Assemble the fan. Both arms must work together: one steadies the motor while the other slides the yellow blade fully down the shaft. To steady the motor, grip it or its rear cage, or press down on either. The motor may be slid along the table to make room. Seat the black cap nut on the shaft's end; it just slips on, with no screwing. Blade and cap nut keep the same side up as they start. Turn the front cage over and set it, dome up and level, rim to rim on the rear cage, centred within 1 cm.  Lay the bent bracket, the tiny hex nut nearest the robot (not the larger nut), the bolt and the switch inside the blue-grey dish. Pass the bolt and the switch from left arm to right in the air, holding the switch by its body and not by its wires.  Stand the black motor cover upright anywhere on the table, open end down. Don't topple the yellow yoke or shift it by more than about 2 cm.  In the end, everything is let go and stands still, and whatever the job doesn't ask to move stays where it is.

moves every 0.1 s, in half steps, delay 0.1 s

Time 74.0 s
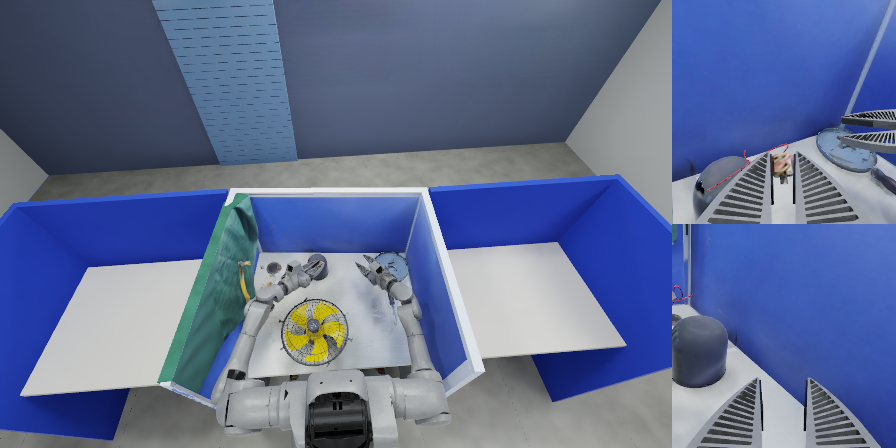C552 R514817445448537577573473562045e554786293 L469808435560537571580481443022e391771294

R403490467516472493500
R405492469516474493500
R405488473516474493500
R405488473516474493500
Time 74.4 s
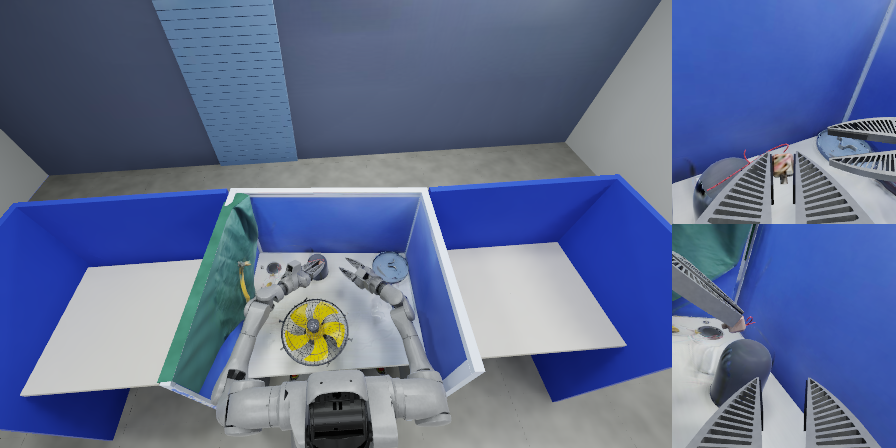C552 R493815438435531569559463572045e554786293 L469808435560537571580481443022e391771294

R407486473518474493500
R405488473518472493500
R447492487510484496500
R488496501504496498500
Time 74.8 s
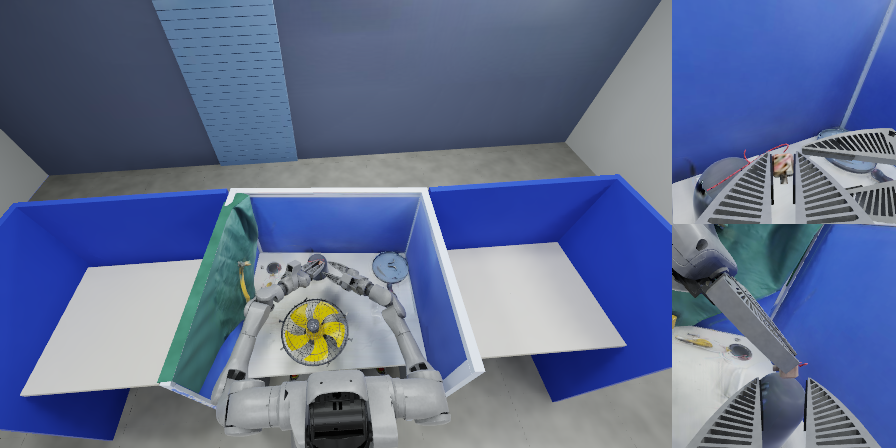C552 R474812432424527559544453577045e553786296 L469808435560537571580481443022e391771294

R504500504
R504502502
R504502502
R504502502
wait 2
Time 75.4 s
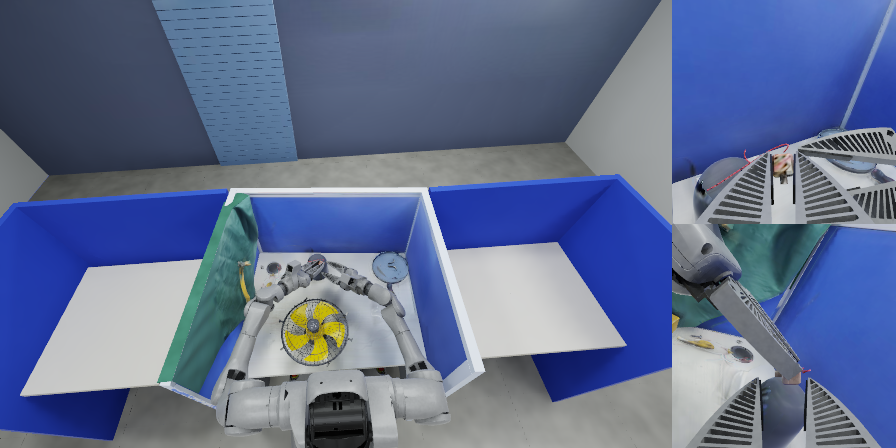C552 R473812432424527559542452577045e553786297 L469808435560537571580481443022e391771294

hold
R492500510
R483500517
R481498515
R481498511
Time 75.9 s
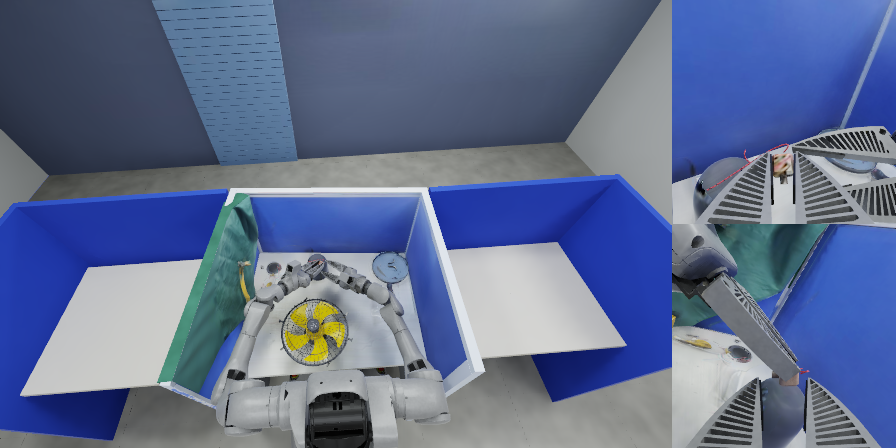C552 R472812434424527559543452577045e552786299 L469808435560537571580481443022e391771294

R484500509
R484502507
R488502505
R488500505
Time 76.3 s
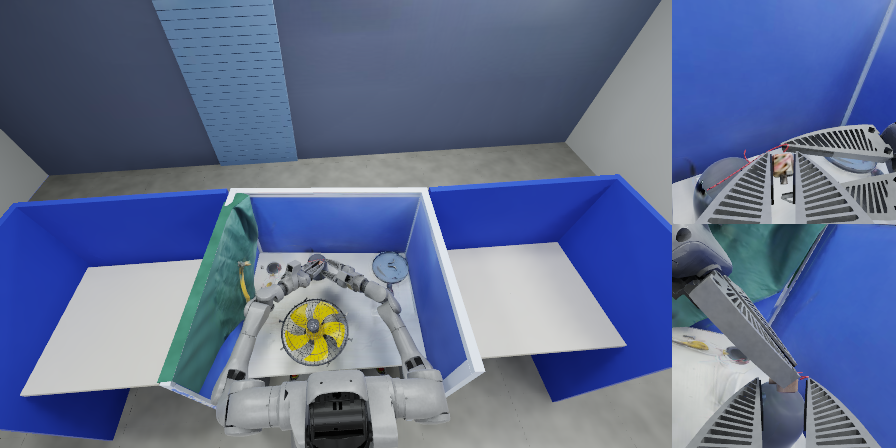C552 R470813436424527559543452576045e550785301 L469808435560537571580481443022e391771294

R488500505
R486502505
R486502505
R490500502500498500495
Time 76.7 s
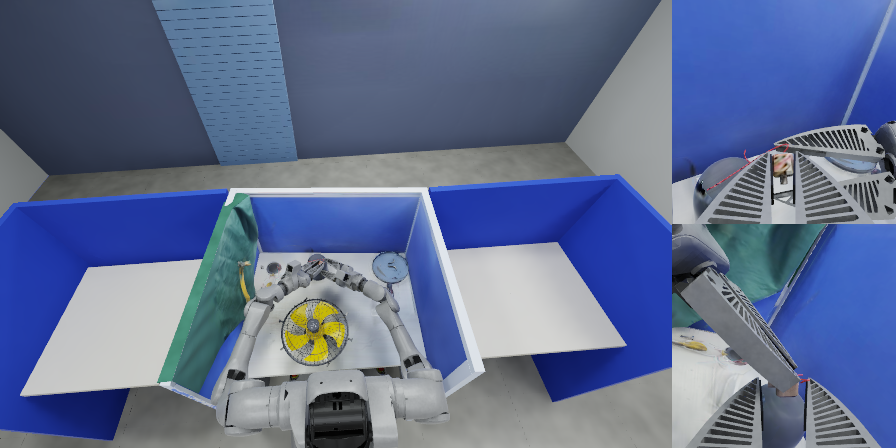C552 R468813437424527559543452576045e549785302 L469808435560537571580481443022e391771294

R494498500500498500495
R496500498500498500494
R496502496500498500494
R494502496500498500494
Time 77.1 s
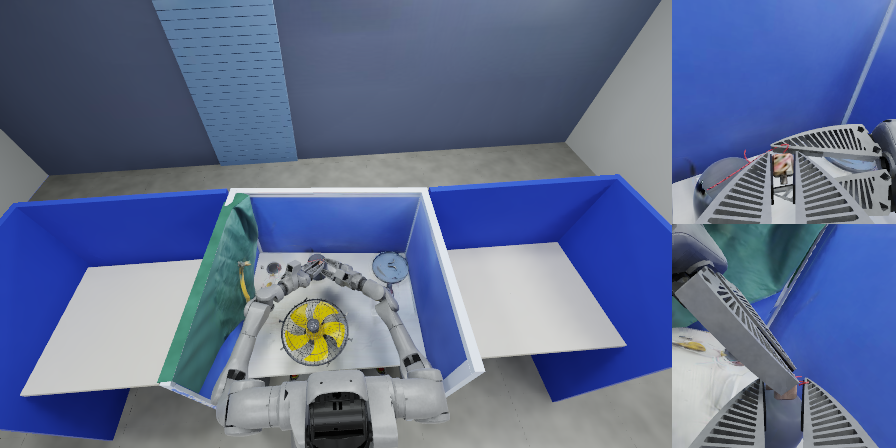C552 R468813438424527559543452576037e549784303 L469808435560537571580481443022e391771294

R496500496500500500494
R498500498500500500494
R498500498500500500494
R498500498500500500494
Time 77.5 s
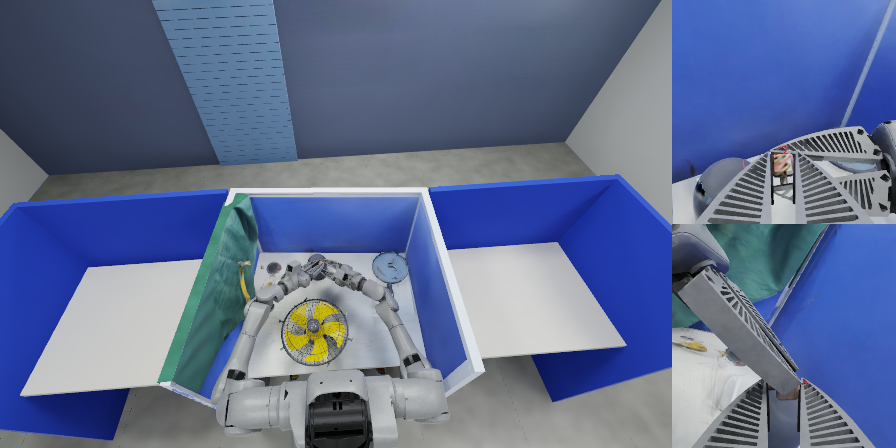C552 R467813437424527559542452577031e549784303 L469808435560537571580481443022e391771294

R498500498500500500495
R498500498500500500507
hold
hold
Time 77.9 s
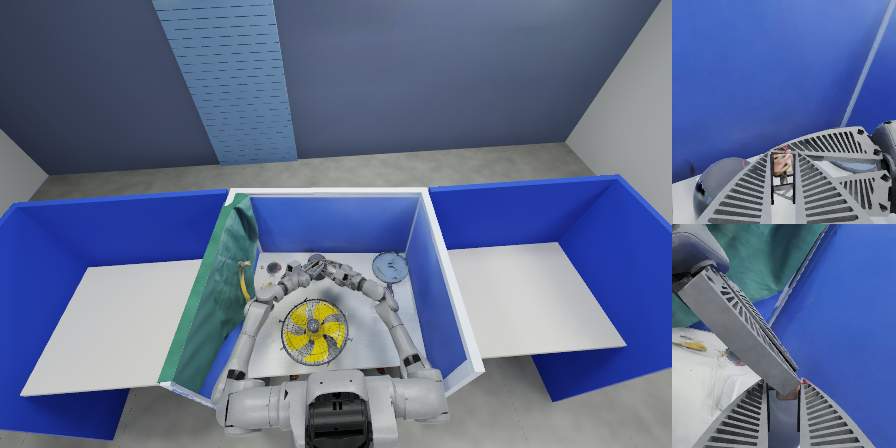C552 R467813437424527559542452577031e549784303 L469808435560537571580481443022e391771294

hold
hold
L500500500500500500518
L500500500500500500518
L500500500500500500512
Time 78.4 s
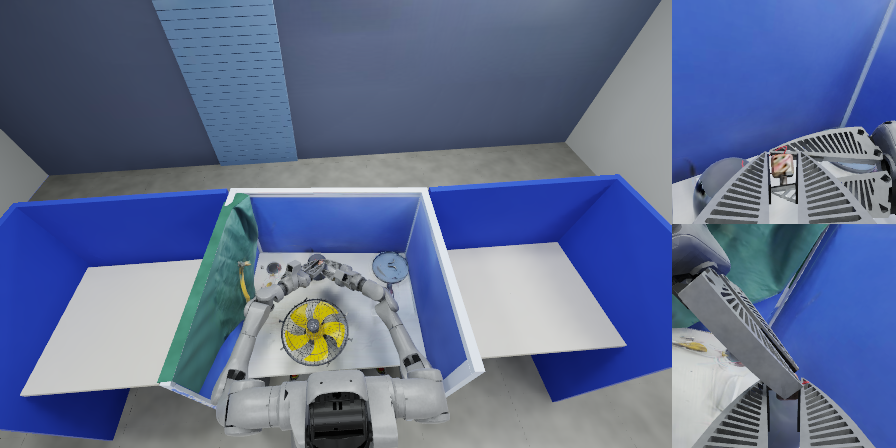C552 R467813437424527559542452577031e549785303 L469808435560537571580481443033e391771294

hold
R532512498498506504500 L491474490
R564522495498514506500 L481448479
R602534509493534514500 L440488503494484510500
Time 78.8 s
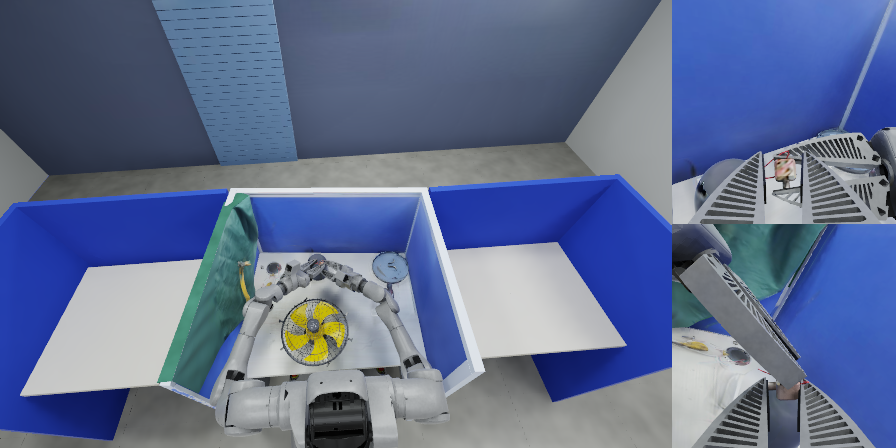C552 R470815436425526561545453576031e549785300 L468805434560537571580481443039e390771294

R615542518489550521500 L406544531487468517500
R619554518485558523500 L394564543485462519500
R617554516485558525500 L394560547487464519500
R617552514485554525500 L392558547487464519500
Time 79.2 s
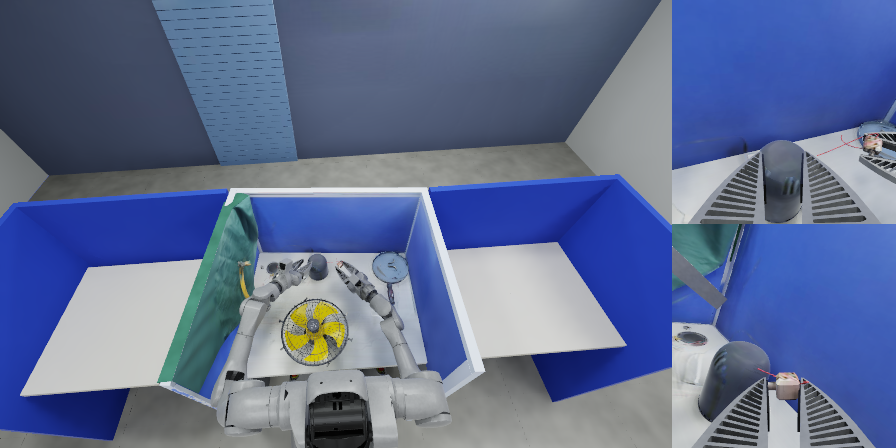C552 R493822441446522581573465558031e546788288 L449812440539549578592488462039e391772294

R615554514483550523500 L394558545487464517500
R613552514483546519500 L402556531485464515500
R609550513483542517500 L405554517483464513500
R608548511481536515500 L412550500481466511500
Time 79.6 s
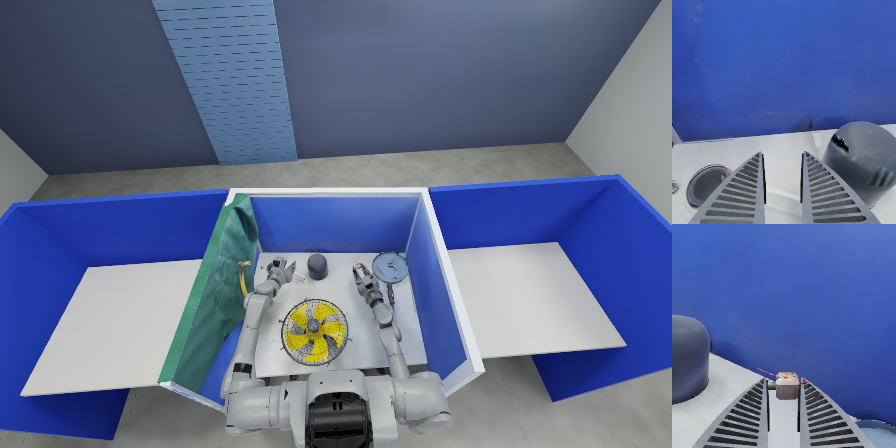C552 R516831444473525593593481532031e538787282 L427825446511560579599498488039e397773300

R606548509481532513500 L414550488480466509500
R606546509481528511500 L419550472478466507500
R602544509481526511500 L424548462478468505500
R604544509481524511500 L428548456478468505500
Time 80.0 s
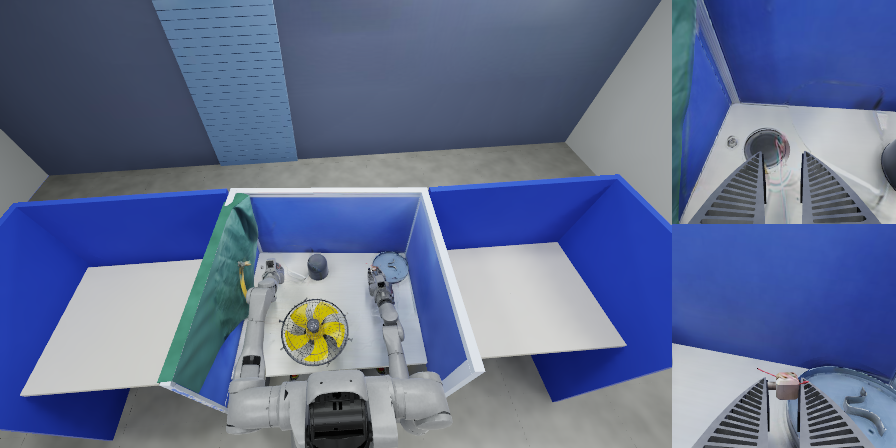C552 R537841446490536593599492514031e535787284 L408836442488571569599505513039e404775305

R602544509481524511500 L428548454478468505500
R576542512486518507500 L432548455476468503500
R547538514490512505500 L430546455476468503500
R523536515494506504500 L465524476488482501500
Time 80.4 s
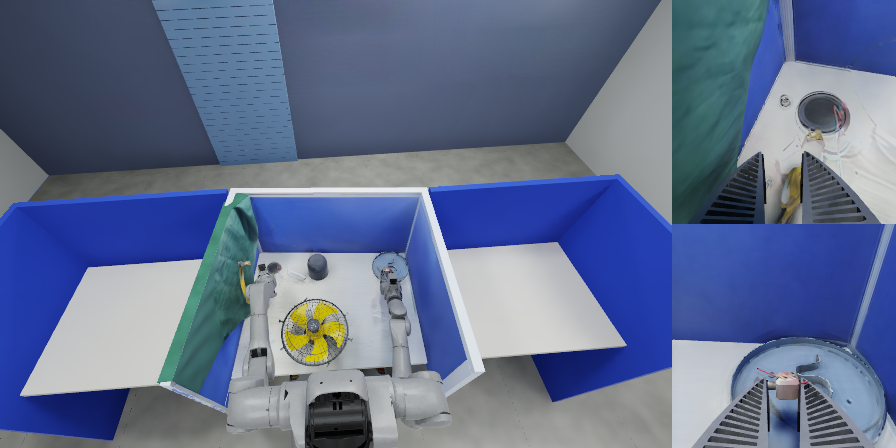C552 R554849447500545589600499501031e535786290 L391846432470581551593513534039e411776309

R513534517 L498506498e494494508
R509518512500502500514 L502498502e486494501
R512502509502502500514 L492498500
R510498504502502500509
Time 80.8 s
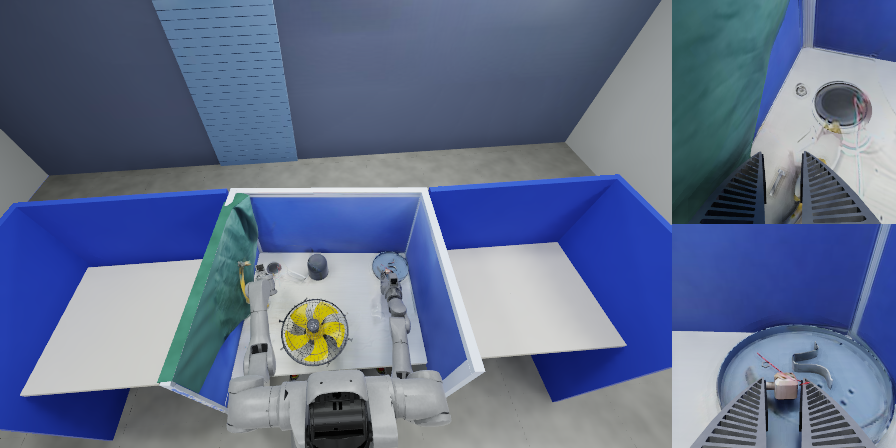C552 R555855450500547588600500500039e536785295 L389848430468582547591514538039e411775312

R510500502
R510498502
R510498502
R506500500
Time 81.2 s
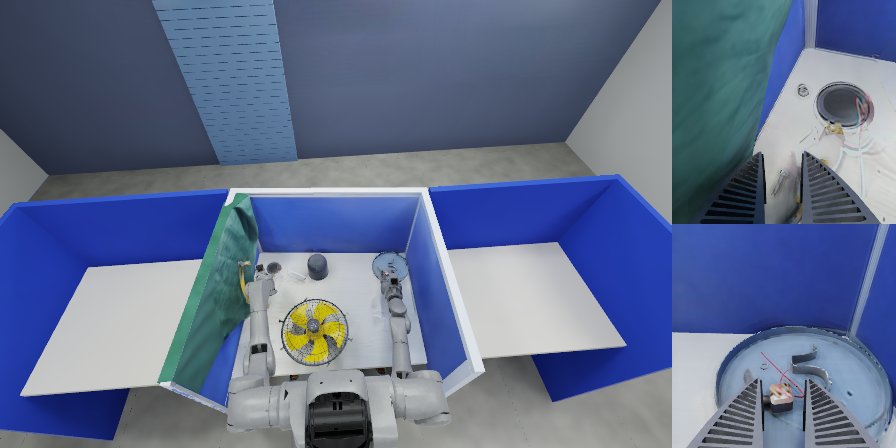C552 R555855450501547588600500499043e536785295 L388848431467582547591514538039e411775312

hold
hold
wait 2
L498504500498500500495
L496510500498500500495
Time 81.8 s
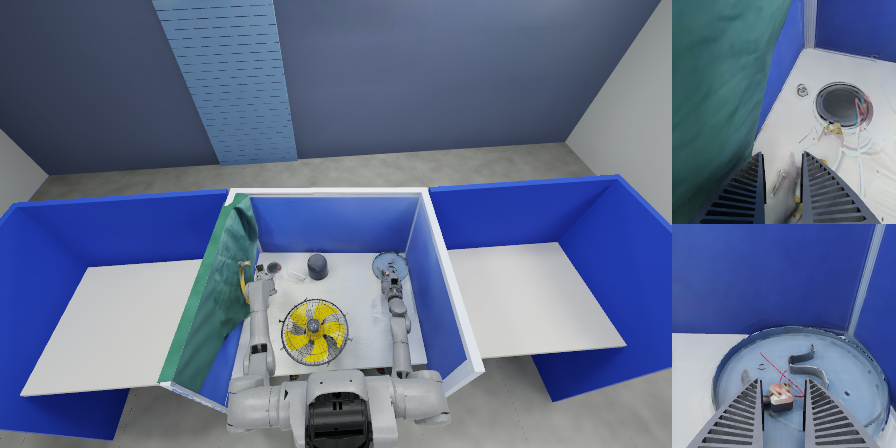C552 R556855450501547588600500499043e536785295 L388848430468582547591514538038e411774312

L496510500498500500494
L496508500498500500494
L496508502498500498494
L496508502498500498494
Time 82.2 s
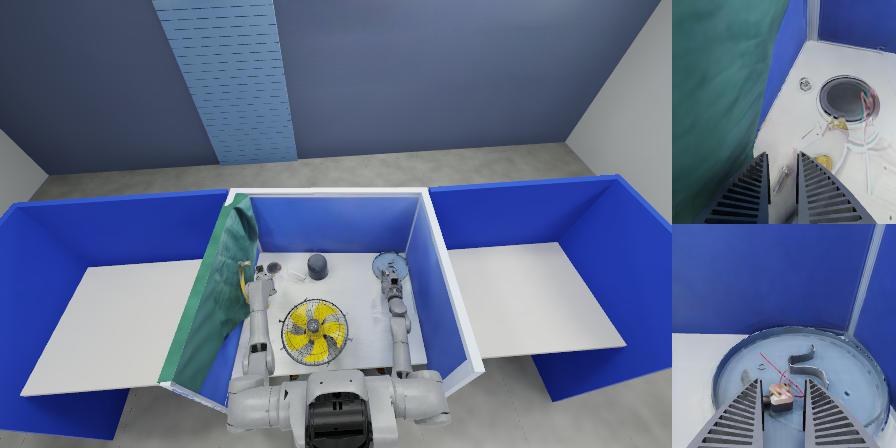C552 R556855450501547588600500499043e536785295 L388851430468583545591515538028e411774313

L496506502500500500494
L498506504500500500495e482492501
L500510502e480492501
L488510499
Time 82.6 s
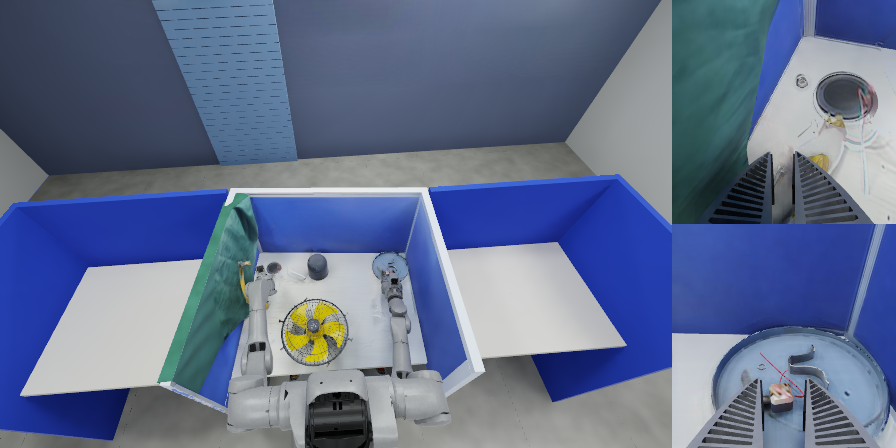C552 R556855450501547588600500499043e536785295 L388853430469584545591514538021e409773313

L494506502
L500506502
L500504502
hold
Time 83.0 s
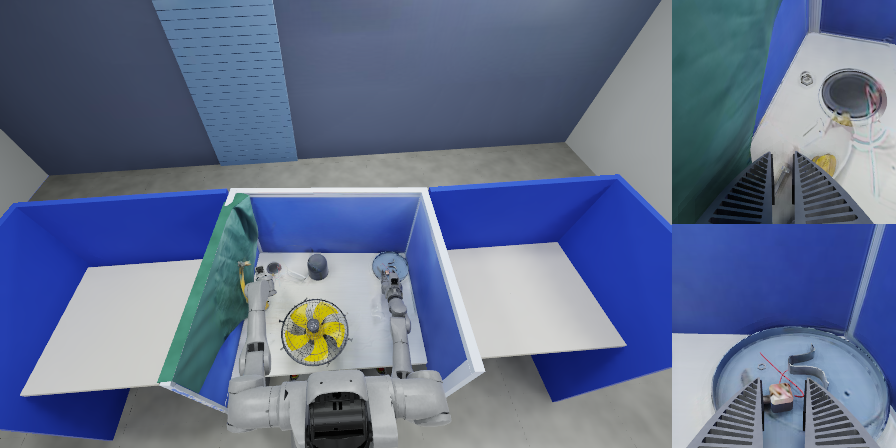C552 R556855450501547588600500499043e536785295 L387854430468584544591515538020e408772313

L500502502
L500504502e488494499
L500504500e486494499
L492502500
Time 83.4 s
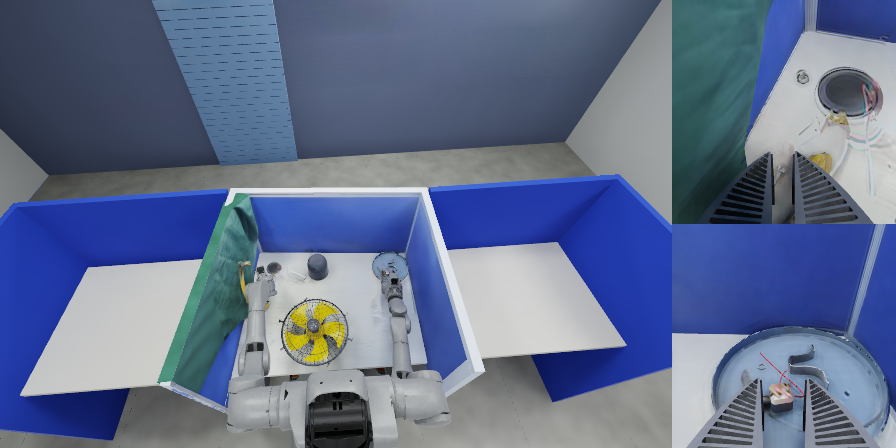C552 R556855450501547588600500499043e536785295 L388855430468584545591514538020e407772313

L496502500
L498504500
hold
L500502500
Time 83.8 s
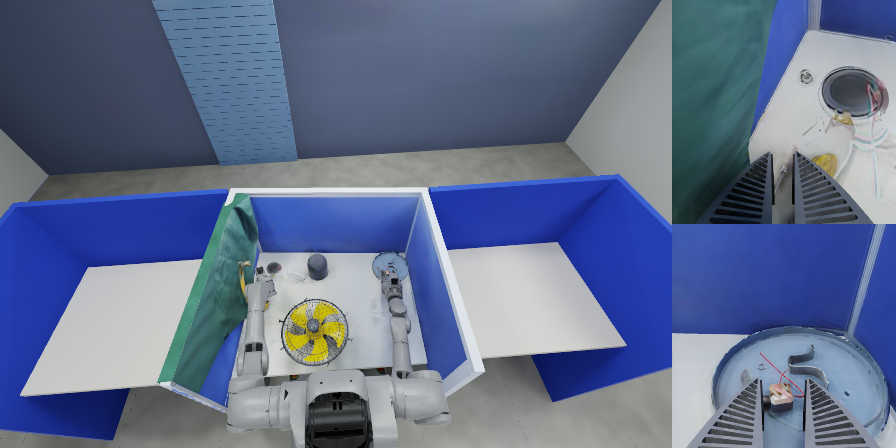C552 R556855450501547588600500499043e536785295 L387855430468584544591515538020e406771313

L502502502
L502502502500500500495
L502502500500500498495
L502498502500500498494
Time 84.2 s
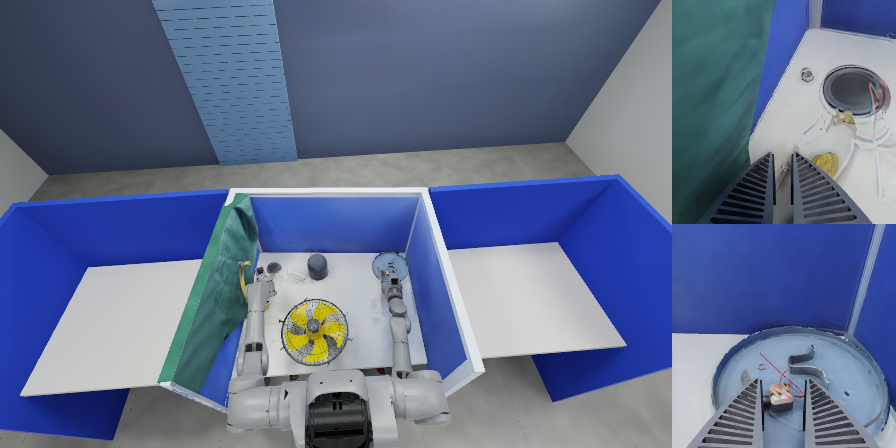C552 R556855450501547588600500499043e536785295 L387856430468584544591515538016e406771313

L500498502500500500495
L500500500500500500495
L500502498500500500495
L500502500500500500495
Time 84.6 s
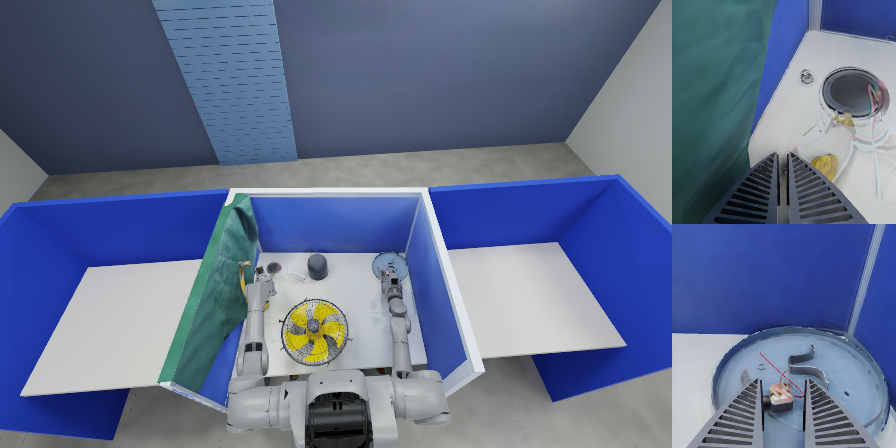C552 R556855450501547588600500499043e536785295 L387856430468584544591515539006e406771313

L500502500
hold
hold
hold
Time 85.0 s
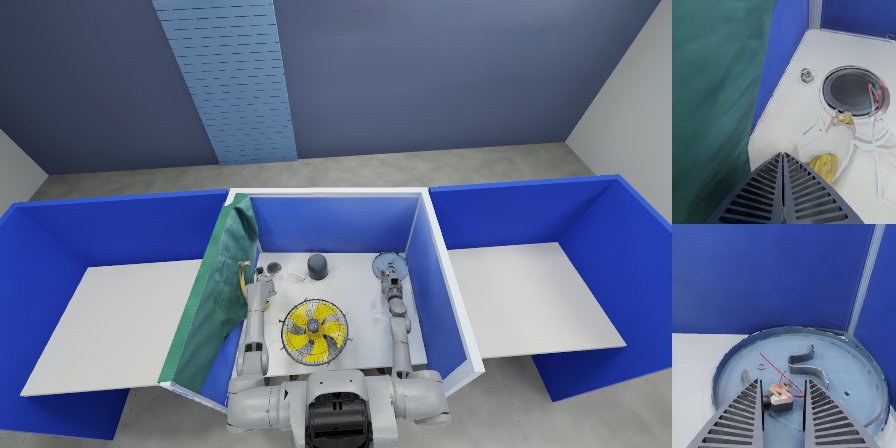C552 R556855450501547588600500499043e536785295 L387856430468584544591515539000e406771313

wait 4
L500490500500500500510
L500480502500500500510
L500474502500500500532
L500472502500500500526
L500482500500500500514
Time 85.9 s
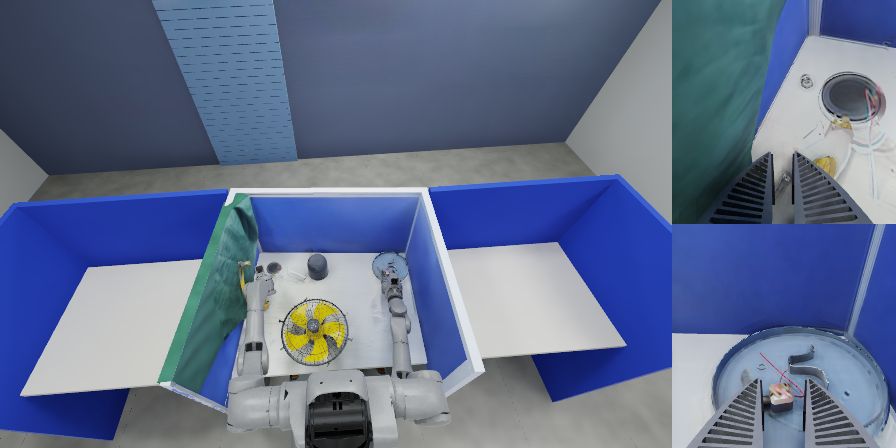C552 R556855450501547588600500499043e536785295 L387852430468584544591515538025e406771313

L500492500
hold
hold
hold
hold
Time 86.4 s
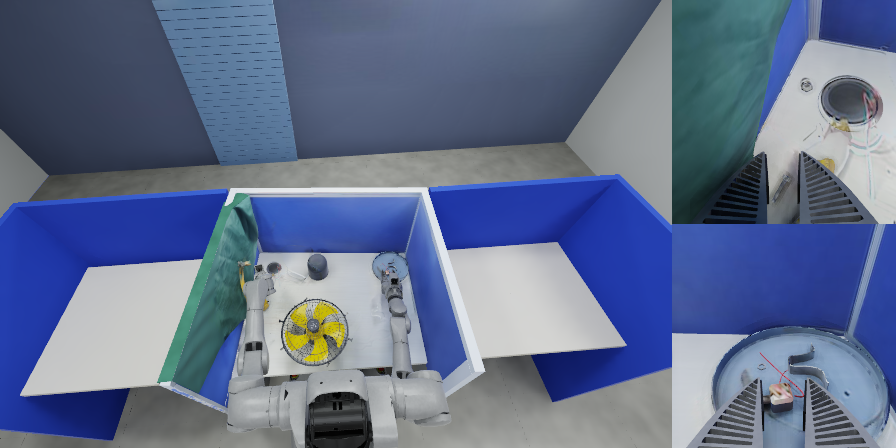C552 R556855450501547588600500499043e536785295 L387851430468584545591515538033e406771314

hold
L502502496498496494495
L502506492498492490495
L504508492496492490494
L508510490497492488494
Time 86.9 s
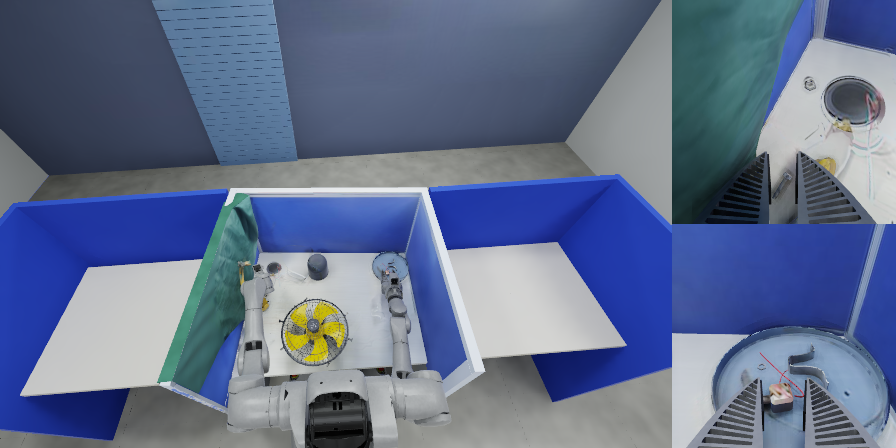C552 R556855450501547588600500499043e536785295 L387851429470585543590511542027e407771314

L508508490497492488494
L506508492498494492500
L506510496
L502514498
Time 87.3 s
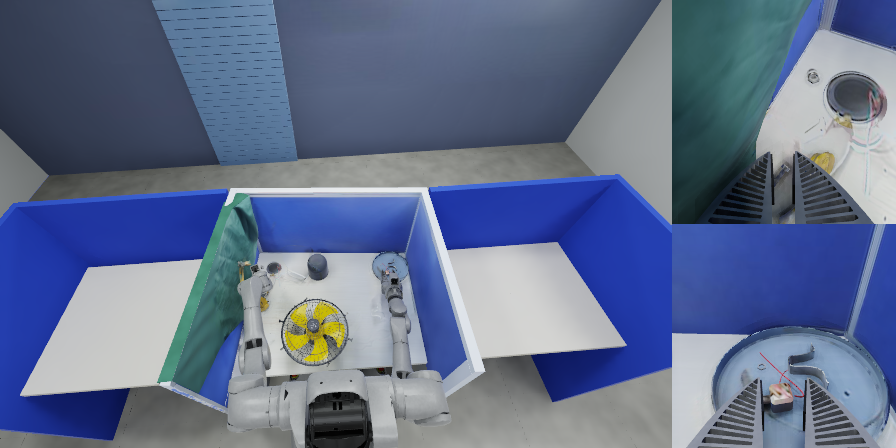C552 R556855450501547588600500499043e536785295 L387852428473588540589506546021e408771315

L500516498
L500512500
L498508500
L498506500
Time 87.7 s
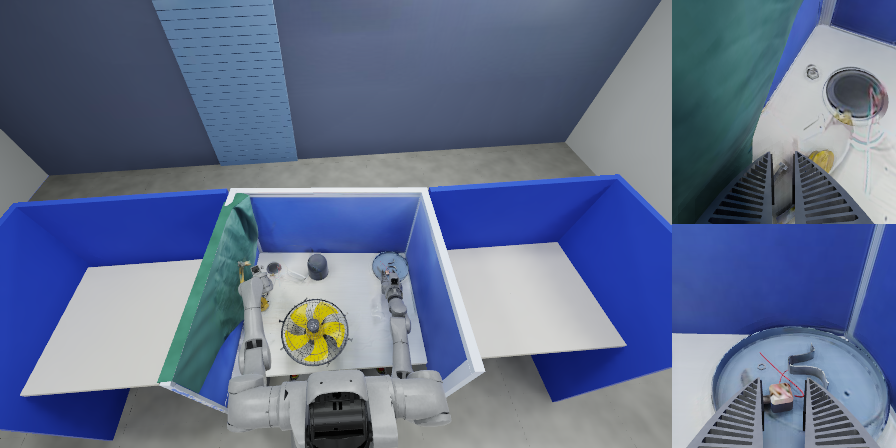C552 R556855450501547588600500499043e536785295 L388855428474588540589505546021e408771315

L498506500
L498506500
L498506498
L496506498
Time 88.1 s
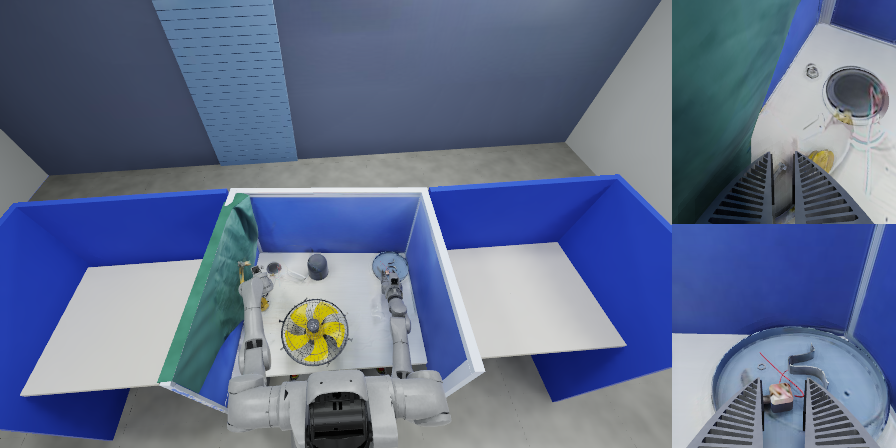C552 R556855450501547588600500499043e536785295 L388855428474588540589505546021e407771315

L498506500e490494500
L498506500e490494502
L492506498
L494506498
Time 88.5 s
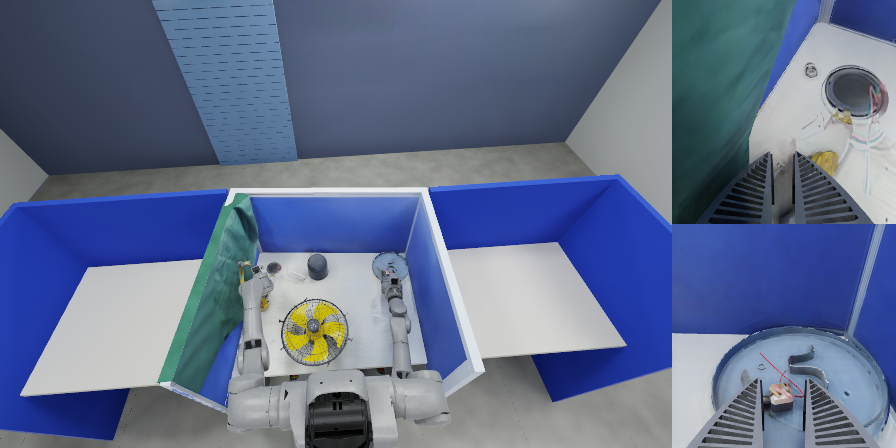C552 R556855450501547588600500499043e536785295 L388856428474588540589505546021e406771315

L498506498
L500506498
L500508498
L500508498
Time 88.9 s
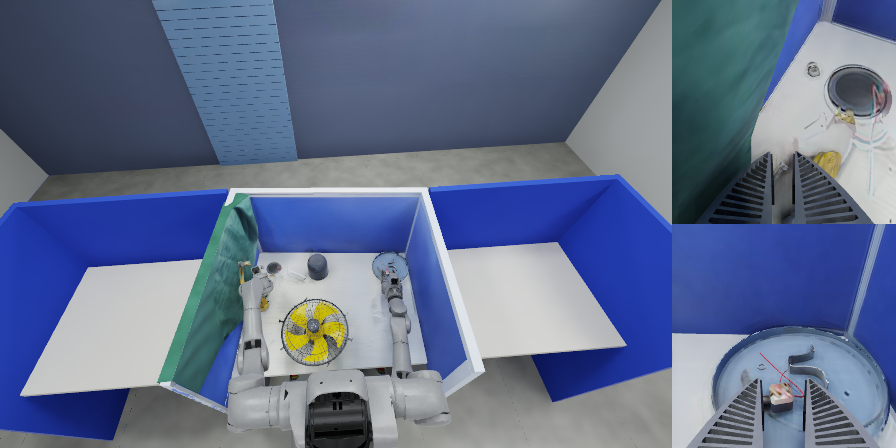C552 R556855450501547588600500499043e536785295 L388856428474588540589505546021e406771315

L498506500
L500500500
hold
L502500498
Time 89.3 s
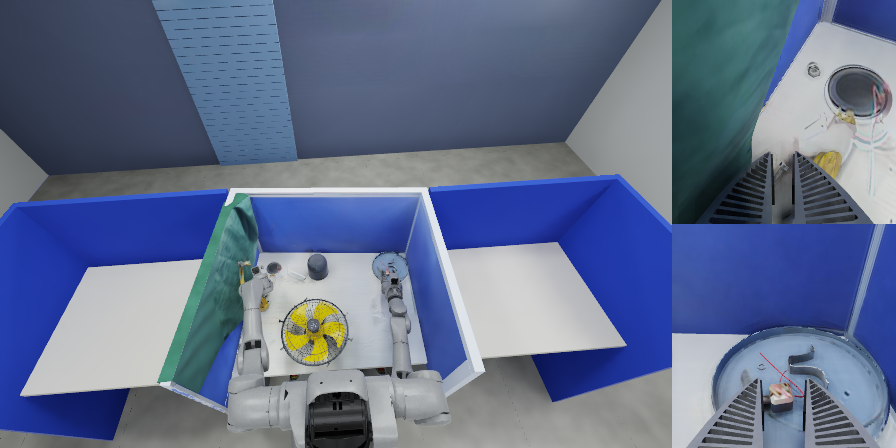C552 R556855450501547588600500499043e536785295 L388856428474588540589505546020e406771314

hold
hold
hold
hold
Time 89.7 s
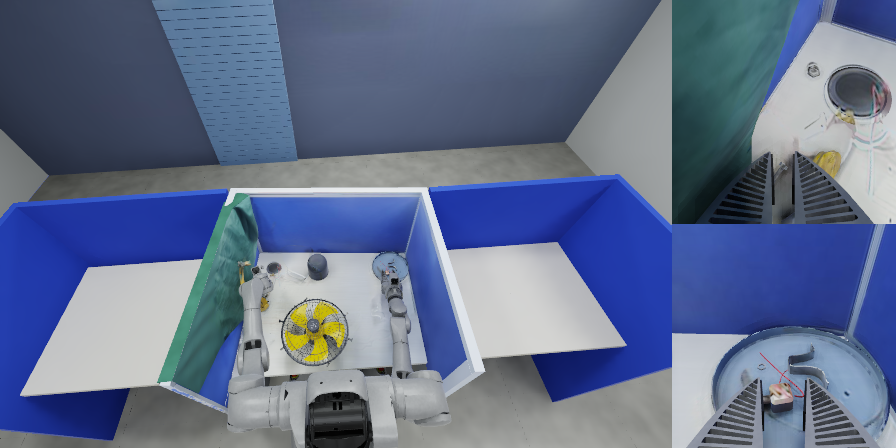C552 R556855450501547588600500499043e536785295 L388856428474588540589506546020e406771314

L502502500
L500504500
L500504500500500500495
L500502502500500500495
L500500502500500500494
L500500502500500500495
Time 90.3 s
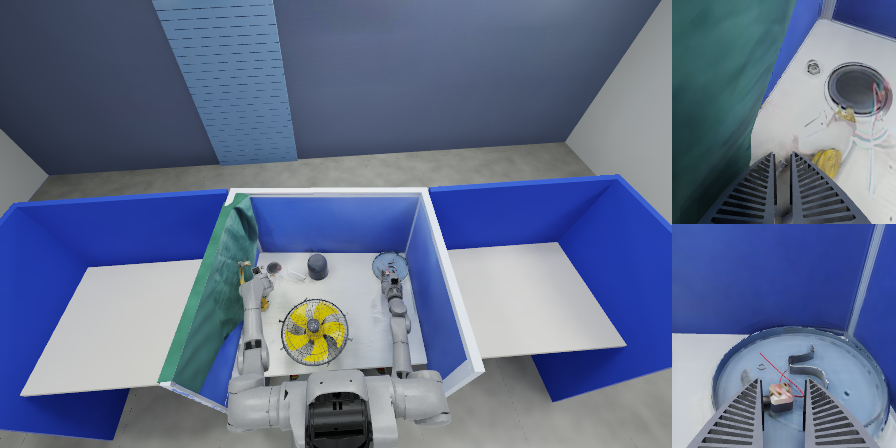C552 R556855450501547588600500499043e536785295 L388856428474588540589506546015e406771314

L500500502500500500495
L500500502500500500495
L500498502502500500495
L500498502502500500495
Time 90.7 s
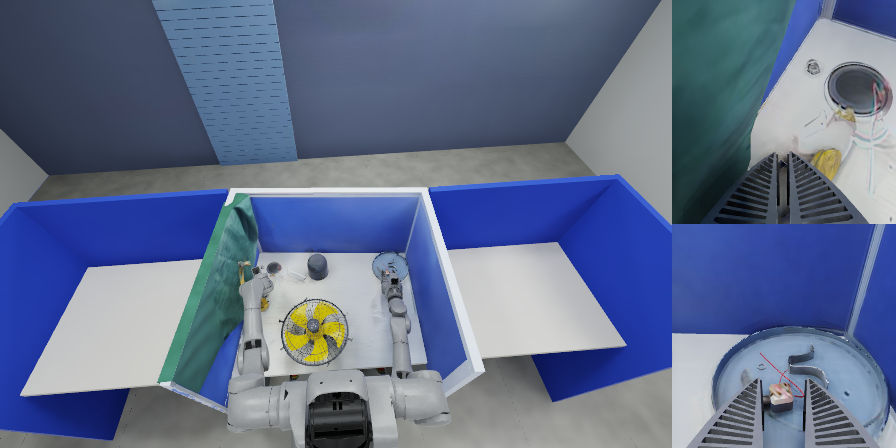C552 R556855450501547588600500499043e536785295 L388856428474588540589506546009e406771315

L498500500500500500495
L498500500500500500495
L500500502500500500507
hold
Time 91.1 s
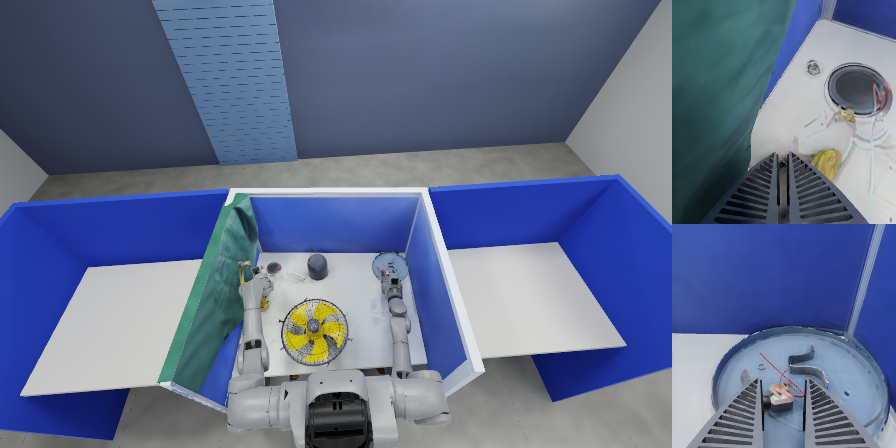C552 R556855450501547588600500499043e536785295 L388857428474588540589505546009e406771314

hold
hold
L498500500500500500514
L498500500500500500510
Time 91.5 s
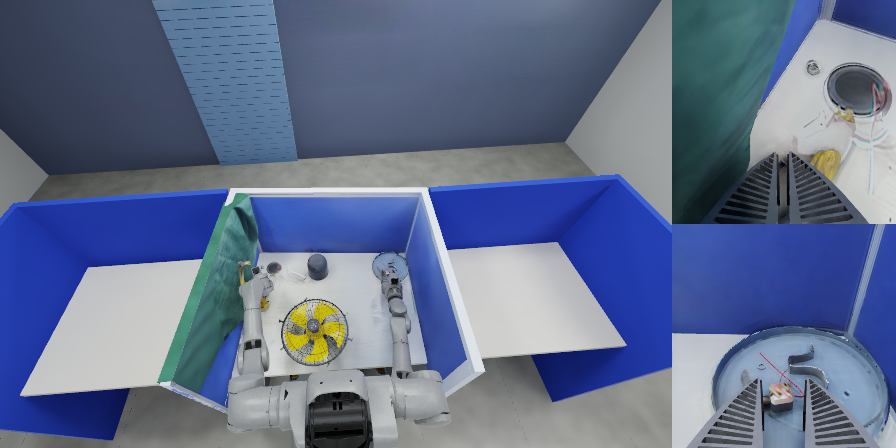C552 R556855450501547588600500499043e536785295 L388857428474588540589505546011e406771314

L500500500500500500505
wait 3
L500500502
L498500504
L498502504
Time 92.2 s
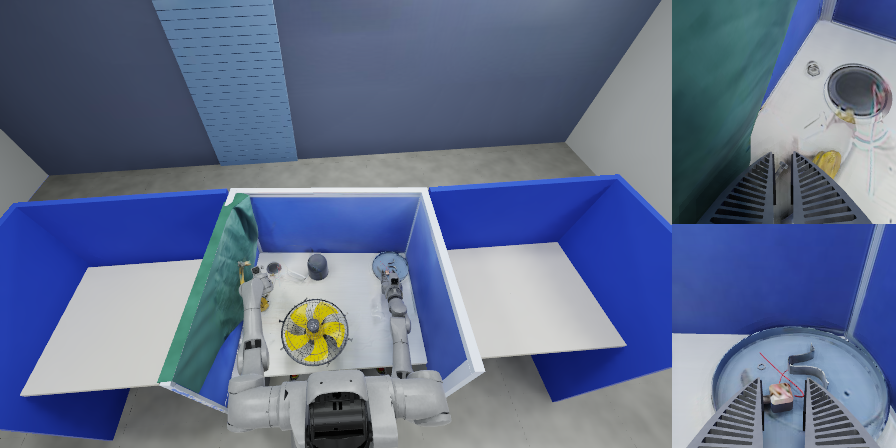C552 R556855450501547588600500499043e536785295 L388856428474588540589505546017e406771315

L498504502
L498504500
L500500500
L500500500
